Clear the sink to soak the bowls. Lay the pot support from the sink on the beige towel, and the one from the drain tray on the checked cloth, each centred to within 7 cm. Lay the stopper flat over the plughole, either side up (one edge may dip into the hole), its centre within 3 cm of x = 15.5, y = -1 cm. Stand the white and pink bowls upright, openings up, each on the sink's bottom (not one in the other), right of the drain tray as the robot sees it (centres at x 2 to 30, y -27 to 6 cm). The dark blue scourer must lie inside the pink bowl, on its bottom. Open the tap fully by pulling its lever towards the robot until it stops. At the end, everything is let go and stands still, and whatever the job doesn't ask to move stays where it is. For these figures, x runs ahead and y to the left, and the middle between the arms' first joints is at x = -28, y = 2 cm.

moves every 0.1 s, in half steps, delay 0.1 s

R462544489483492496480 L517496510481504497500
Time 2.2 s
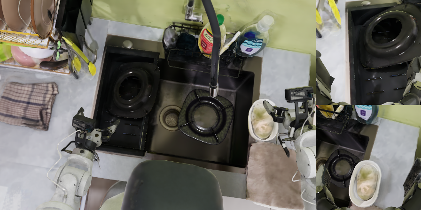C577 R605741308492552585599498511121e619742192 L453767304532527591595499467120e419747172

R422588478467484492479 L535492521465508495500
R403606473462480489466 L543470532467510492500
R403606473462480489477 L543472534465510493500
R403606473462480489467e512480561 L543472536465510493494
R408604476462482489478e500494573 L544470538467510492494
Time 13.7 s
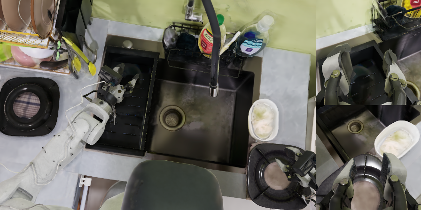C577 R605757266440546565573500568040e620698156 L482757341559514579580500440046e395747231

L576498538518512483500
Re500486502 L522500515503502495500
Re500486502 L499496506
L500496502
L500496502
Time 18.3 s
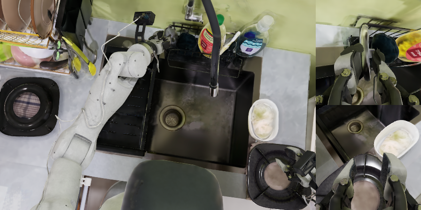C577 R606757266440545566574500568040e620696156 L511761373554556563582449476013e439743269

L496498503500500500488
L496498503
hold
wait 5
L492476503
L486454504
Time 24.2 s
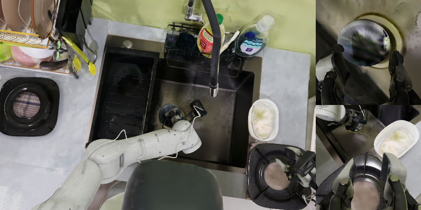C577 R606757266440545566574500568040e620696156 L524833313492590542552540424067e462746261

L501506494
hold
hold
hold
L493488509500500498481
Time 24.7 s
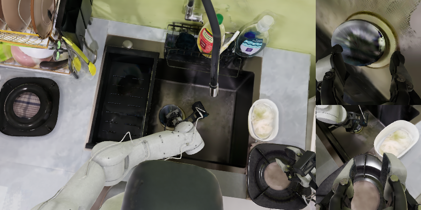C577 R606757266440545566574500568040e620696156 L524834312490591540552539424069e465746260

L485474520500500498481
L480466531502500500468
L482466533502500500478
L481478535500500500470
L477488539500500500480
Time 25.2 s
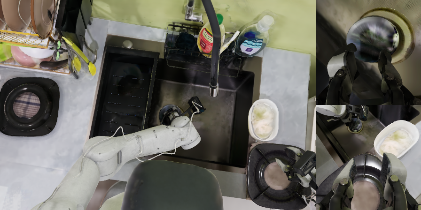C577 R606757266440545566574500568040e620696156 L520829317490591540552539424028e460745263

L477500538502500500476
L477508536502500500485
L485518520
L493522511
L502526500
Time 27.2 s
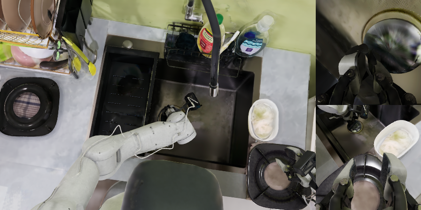C577 R606757266440545566574500568040e620696156 L517832320491591540552539424000e459745264

L499496504
L499498504
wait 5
L504462487500500498515
L509424475500500498515
L516392484510514497525
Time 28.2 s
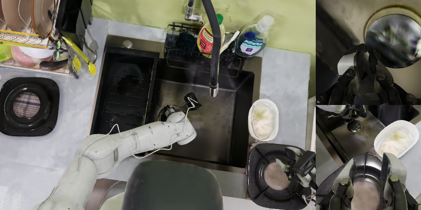C577 R606757266440545566574500568040e620696156 L517827319490591540553539424008e456744265

L516376496518524496516
L510366511525532492521
L509358521529540492515
L491360519534542495520
L476360515536540495513
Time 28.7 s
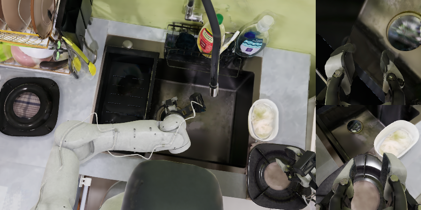C577 R606757266440545566574500568040e620696156 L519794320507581558535553422042e438735274

L436384507538534499514
L407402503542530500508
L379440488539522505505
L367460484537514505500
L360478481533510506500
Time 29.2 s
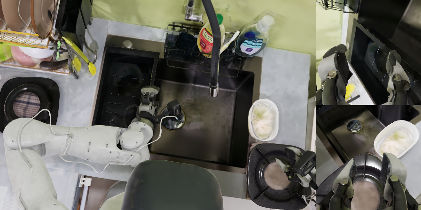C577 R606757266440545566574500568040e620696156 L498768321525554580516579441059e407721271

L358486481529508506500
L355490486525506507500
L354488492521506507500
L353486500515506506500e420430372
L351482506513506506500e440426375
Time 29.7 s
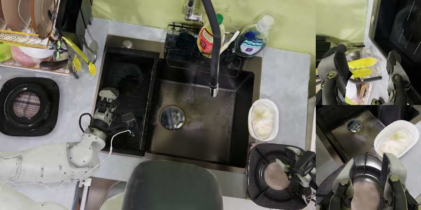C577 R606757266440545566574500568040e620696156 L463762319532532589509593464059e379707247

L351476517509504507500
L354476522505502507500
L354470528503504506500
L355466530503504506500
L353466532503502508500
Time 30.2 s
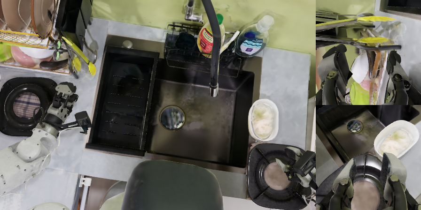C577 R606757266440545566574500568040e620696156 L428755323537528588503595468059e370690222

L355468532503504508500
L355466532503504508500
L353466530503504508500
L410478521e501488508
L465492509e501490510
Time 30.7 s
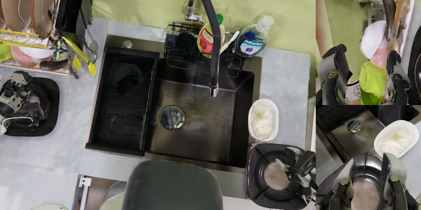C577 R606757266440545566574500568040e620696156 L394747330541528587497596471059e370685214

L504506497
L502506498
L502504500
hold
hold
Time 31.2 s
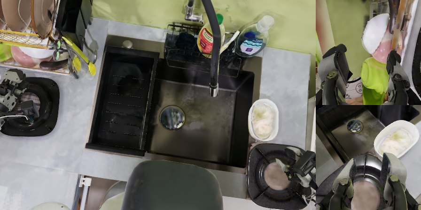C577 R606757266440545566574500568040e620696156 L392747330540528587496596471059e370684216

hold
L480508527490500501500
L459514554482500502500
L454508573486500504500
L458508574486500504500
L480512571492500503500
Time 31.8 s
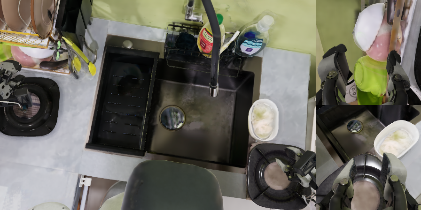C577 R606757266440545566574500568040e620696156 L386751340540540582494591459059e370688222

L498512571
L505510540
L502498514
L496494503
L498494502
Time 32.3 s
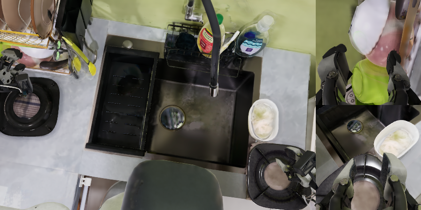C577 R606757266440545566574500568040e620696156 L385754351540542582494590457059e371695230

L498496502
L498496502
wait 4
L502508516492488501500
L503516534486478504500
L518510540488482504500
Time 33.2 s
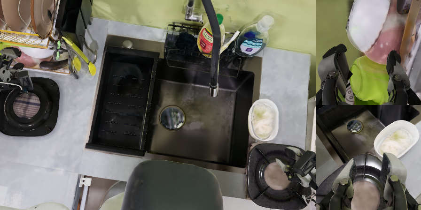C577 R606757266440545566574500568040e620696156 L383755353533546582495588453059e371695231

L517508538488484504500
L513502533492492501500
L514498528496500501500
L508500525
L507500523498500500500
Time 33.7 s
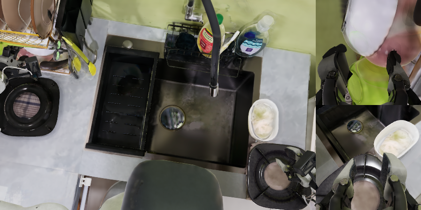C577 R606757266440545566574500568040e620696156 L386757362525553581497584446059e373698237

L507500523
L507496523
L507498523
L507498523
L507494521506500497500
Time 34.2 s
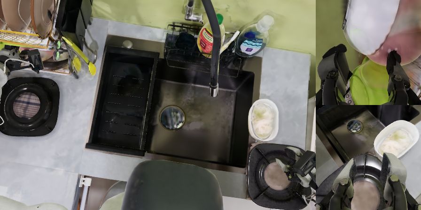C577 R606757266440545566574500568040e620696156 L387756367524554581497584445059e374700241

L507490519514500496500
L506488513523500493500
L505492507527500490500
L502498502529500490500
L502498500531500490500
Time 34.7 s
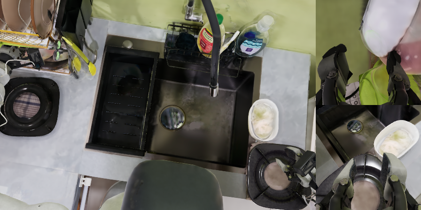C577 R606757266440545566574500568040e620696156 L388751371527535590502593463059e375702243

L501508496516500496500
L501516496
L502508498
L502508498
L502508498
L502508498
L502506498
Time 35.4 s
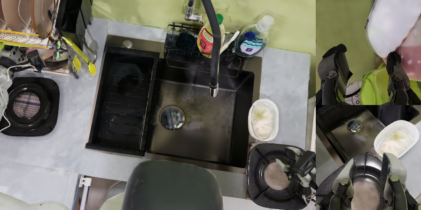C577 R606757266440545566574500568040e620696156 L388751371528525593505596473059e376704243

hold
hold
hold
L502494502510502497500
L503486504519504493500
L503486506521504493500
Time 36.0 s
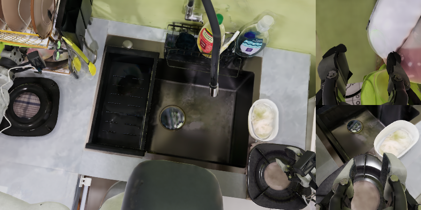C577 R606757266440545566574500568040e620696156 L389751371529520594506597478059e376705244

L503484508522506495500
L506480513522508495495
L504480518522506497495
L507480521524502497489
L507484521523500495492
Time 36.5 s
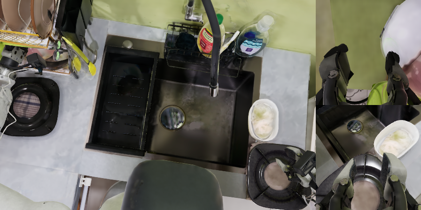C577 R606757266440545566574500568040e620696156 L391746373535499594510600497054e380712249

L509488523520500495486
L510490525520498497489
L504496518514498498460
L501506508504498497461
L494500503502498500475
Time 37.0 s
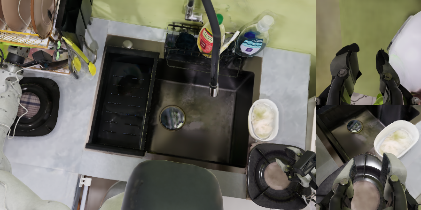C577 R606757266440545566574500568040e620696156 L394745378535484592512598512015e387719256

L496496501502500500495
L496496501
L496496501
hold
hold
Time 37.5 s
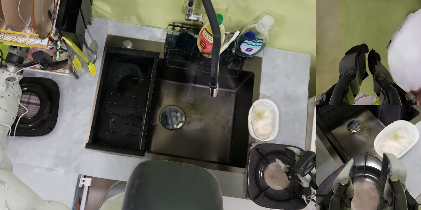C577 R606757266440545566574500568040e620696156 L393745378535483592512598513000e387719255

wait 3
L491502477486502504514
L484506454473504508510
L478504442469504512518
L488502445469506510511
L493506452469508510520
L497512460469508512514
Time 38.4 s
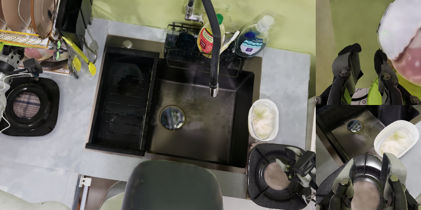C577 R606757266440545566574500568040e620696156 L389748367538510592505599487022e376706243

L498514468469506512521
L498514470471506512515
L498514470471506512522
L498514470471506512515
L502502484485504508508
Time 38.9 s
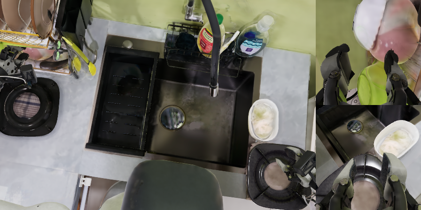C577 R606757266440545566574500568040e620696156 L388753358540541582493591458055e373698236

L504492499
L503496504
L500496502
L502496502
L504496501
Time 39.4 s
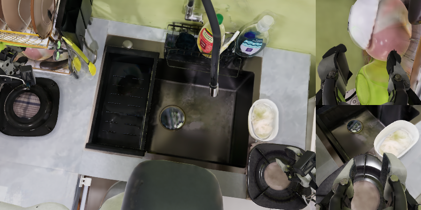C577 R606757266440545566574500568040e620696156 L388753357540545580490589455059e372697235

hold
hold
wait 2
L512506512494492501500
L526512527488482502500
L541508533488482502500
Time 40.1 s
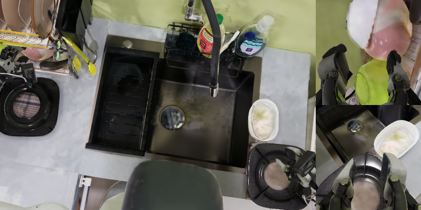C577 R606757266440545566574500568040e620696156 L388754359535548580491587452059e373697236

L543506530488484502500
L528502528492490501500
L520498526498496498500
L507498523500496500500
L505500522498496500500
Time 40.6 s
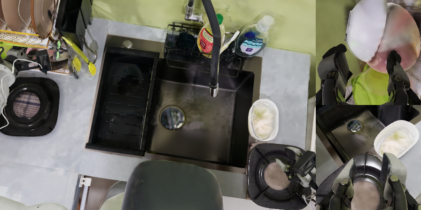C577 R606757266440545566574500568040e620696156 L395756366526555580496583445059e374699241

L505496522500496500500
L505494522
L505492520504496497500
L503490520508496497500
L502486516517496494500
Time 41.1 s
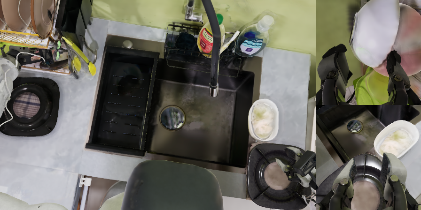C577 R606757266440545566574500568040e620696156 L396754371523553581498584446059e376701244

L501484510525496492500
L500494500525498492500
L499498496525500492500
L499500496525500492500
L499500496525500492500
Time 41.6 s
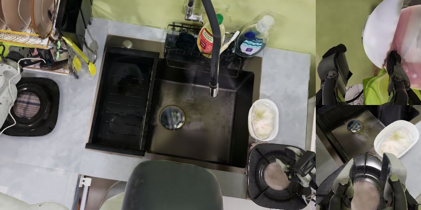C577 R606757266440545566574500568040e620696156 L396749373525530592504595468059e376703243

L501506496514500496500
L499512496
L500506498
L500506498
L500506498
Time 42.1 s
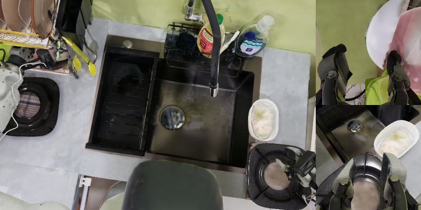C577 R606757266440545566574500568040e620696156 L396749373525522594507597476059e376704243

L500504498
hold
hold
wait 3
L500496502512500498500
L503490506524500497500
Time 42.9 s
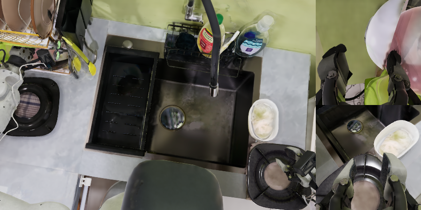C577 R606757266440545566574500568040e620696156 L396749373525520595507597478059e376705244

L505494505524500497495
L503494506524500497495
L504492512524500497490
L504492518524500497492
L507490523524500497486
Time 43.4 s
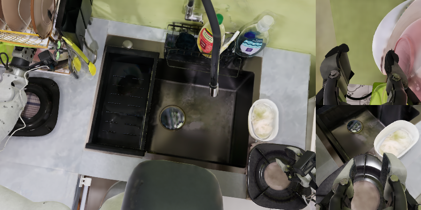C577 R606757266440545566574500568040e620696156 L397746374525497597510599501051e380711248

L506492525522500499490
L502498518514498500460
L499506510506498499460
L499504504502500500474
L498498502500500500493
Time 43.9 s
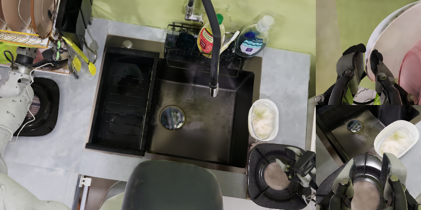C577 R606757266440545566574500568040e620696156 L398746378525484595511598514006e385718253

hold
Le499508496
Le501508496
hold
hold
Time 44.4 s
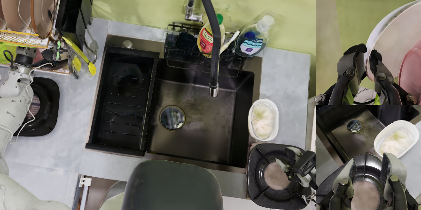C577 R606757266440545566574500568040e620696156 L398746378525484595511598514004e385719253

hold
hold
hold
hold
hold
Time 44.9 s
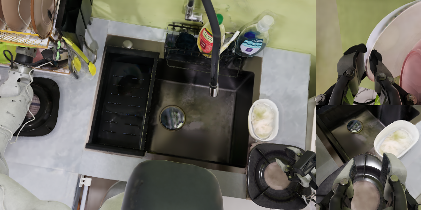C577 R606757266440545566574500568040e620696156 L398745378525484595511598514004e385719253

hold
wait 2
L501482496510500497496
L501462494519500493496
L496456486523500493496
L491458481523500495496
